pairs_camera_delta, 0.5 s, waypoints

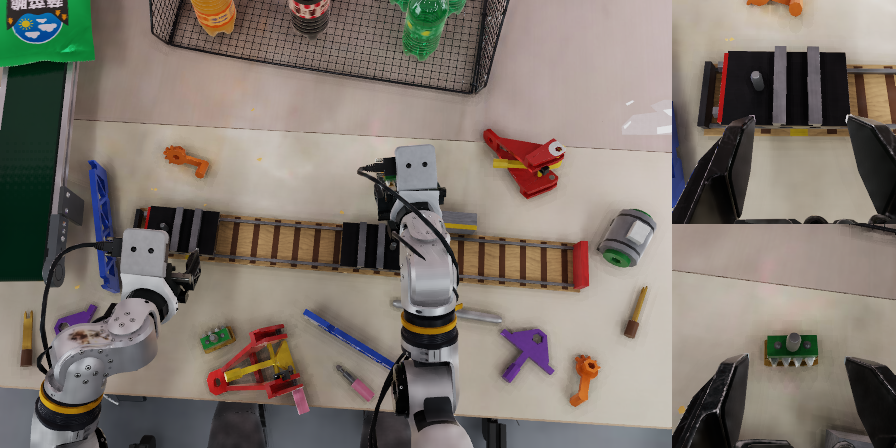R 94 -62 836, -6 -49 87, 100 -7 3, 55. L -215 39 793, 6 -51 86, 100 7 -3, 51. Camera 850, 0 -26 -97

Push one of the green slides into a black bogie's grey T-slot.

R: position x=-2 y=+1 z=+2 rotation rx=+0.1 ry=+1.2 rz=-0.7 grip=-1 | L: position x=+0 y=+0 z=+0 grip=+1
